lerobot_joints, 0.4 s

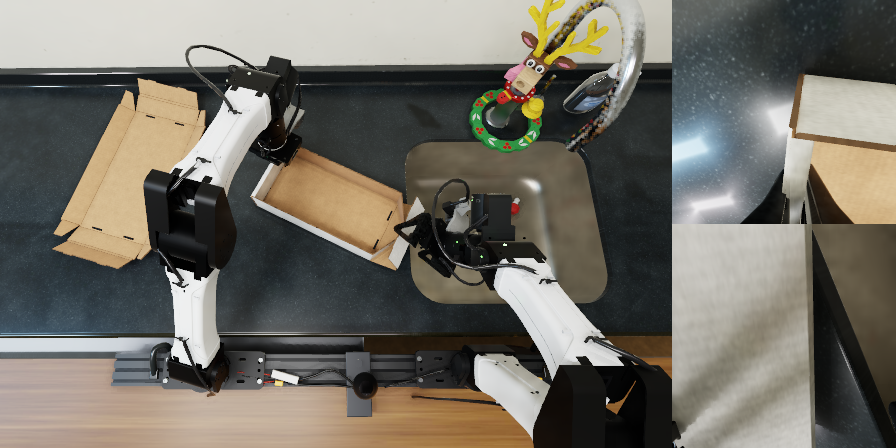R joints 0 77 32 -23 -38 36, 251 -147 54, 28 62 -74, -38 -63 -67, 95. L joints -15 135 117 -73 -4 11, 440 137 50, 0 6 -100, -45 -89 -6, 9. Camera 90 1 780, 26 1 -96, 0 -100 -1
{"right_j1.pos": 0.0, "right_j2.pos": 77.2, "right_j3.pos": 31.8, "right_j4.pos": -23.5, "right_j5.pos": -38.5, "right_j6.pos": 36.1, "right_grip.pos": 99, "left_j1.pos": -15.5, "left_j2.pos": 134.6, "left_j3.pos": 117.1, "left_j4.pos": -73.1, "left_j5.pos": -3.7, "left_j6.pos": 10.9, "left_grip.pos": 9}

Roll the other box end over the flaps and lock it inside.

{"right_j1.pos": 5.6, "right_j2.pos": 78.7, "right_j3.pos": 32.4, "right_j4.pos": -10.8, "right_j5.pos": -39.8, "right_j6.pos": 44.6, "right_grip.pos": 100, "left_j1.pos": -15.5, "left_j2.pos": 134.6, "left_j3.pos": 117.1, "left_j4.pos": -73.1, "left_j5.pos": -3.7, "left_j6.pos": 10.9, "left_grip.pos": 0}
